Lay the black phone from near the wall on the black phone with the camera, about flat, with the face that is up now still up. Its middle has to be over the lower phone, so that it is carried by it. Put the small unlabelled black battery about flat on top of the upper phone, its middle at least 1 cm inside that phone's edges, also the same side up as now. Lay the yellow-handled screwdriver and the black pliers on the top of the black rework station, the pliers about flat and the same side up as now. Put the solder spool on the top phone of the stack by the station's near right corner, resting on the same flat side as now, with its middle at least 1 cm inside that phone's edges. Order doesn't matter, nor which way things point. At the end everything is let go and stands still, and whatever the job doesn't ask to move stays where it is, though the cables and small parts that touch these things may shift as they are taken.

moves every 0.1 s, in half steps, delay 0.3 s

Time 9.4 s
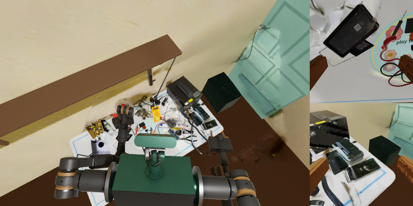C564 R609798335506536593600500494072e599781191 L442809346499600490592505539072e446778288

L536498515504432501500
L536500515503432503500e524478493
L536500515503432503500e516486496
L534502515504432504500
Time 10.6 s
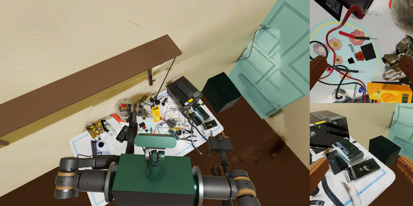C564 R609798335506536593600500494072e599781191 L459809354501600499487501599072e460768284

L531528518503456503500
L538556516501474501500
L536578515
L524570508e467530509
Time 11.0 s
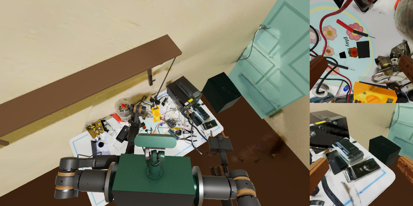C564 R609798335506536593600500494072e599781191 L462811356500600501460499592072e460768284

L513552504e464532509
L501540504
L500534500
L499520499
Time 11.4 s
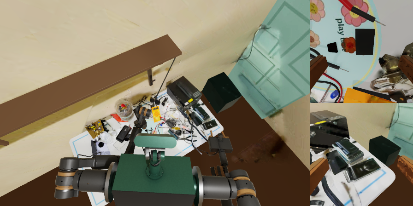C564 R609798335506536593600500494072e599781191 L470825359500600501454499589072e458770284

L499506499
hold
hold
L499514501500500500475
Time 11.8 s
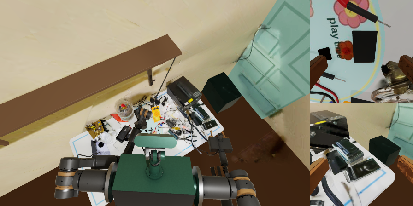C564 R609798335506536593600500494072e599781191 L470830359500600501454499589072e455773284

L497530503500502500475
L496532501500502500484
L497526500500500500494
L497522500
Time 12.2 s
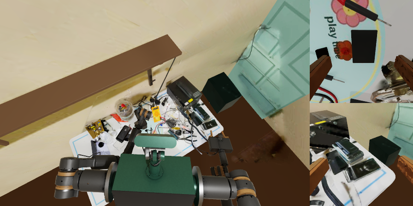C564 R609798335506536593600500494072e599781191 L470832360500600501455499589058e455773284

L497518500e481512507
L500518500e481514507
L499518501
L499510499
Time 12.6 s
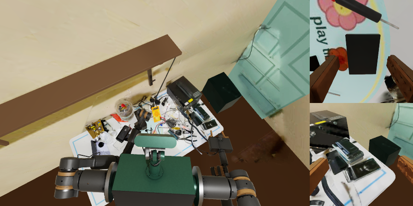C564 R609798335506536593600500494072e599781191 L469838360500600501455499589047e453775284

hold
hold
hold
L500500500500502500477
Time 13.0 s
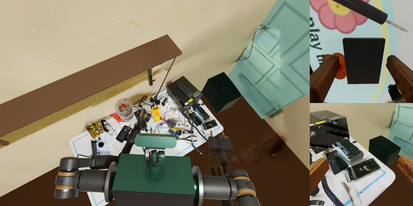C564 R609798335506536593600500494072e599781191 L469840360500600501455499589047e450777284

L500500500500500500477
L500500500500500500485
L500500500500500500491
L500500500500500500491
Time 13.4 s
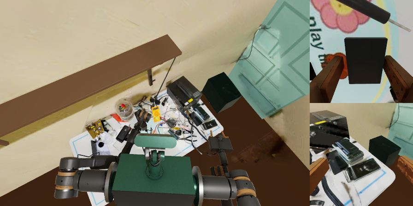C564 R609798335506536593600500494072e599781191 L469840360500600501455499589036e450777284

L500500500500500500491
L500478500
L500454500
L503420503
L501394501
L487380496501502499490
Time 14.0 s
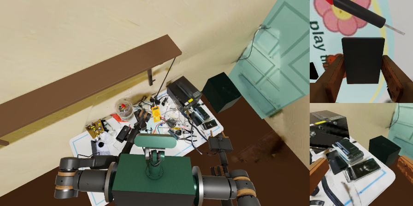C564 R609798335506536593600500494072e599781191 L469838359500600501455499589033e451776285

L473380487500506500490
L437420466500522500490e479520504
L403460449501536499490e448552489
L384490437500536500490
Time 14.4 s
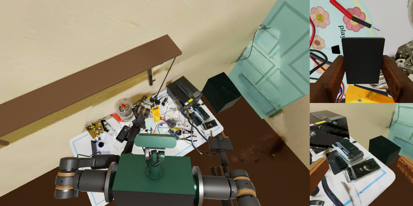C564 R609798335506536593600500494072e599781191 L466816358499600500456500590033e454773286

L387494437500536500490
L401522446501532501490
L416546456501526501490
L450572471500514500490
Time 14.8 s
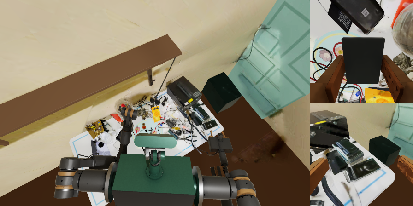C564 R609798335506536593600500494072e599781191 L447806347500600500480500598033e446780284

L478590488
L493580490
L496564493e496508467
L499542499e503502480
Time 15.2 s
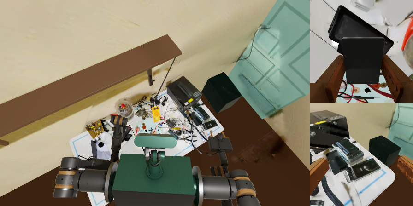C564 R609798335506536593600500494072e599781191 L433817340500600502496498600033e434790276

L501526496
L500522497
L499522499
L500522500
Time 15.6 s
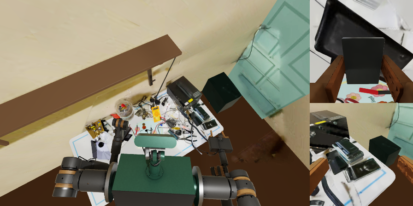C564 R609798335506536593600500494072e599781191 L432829339500600501496499600033e432792269

L500520500
L500512497
hold
hold
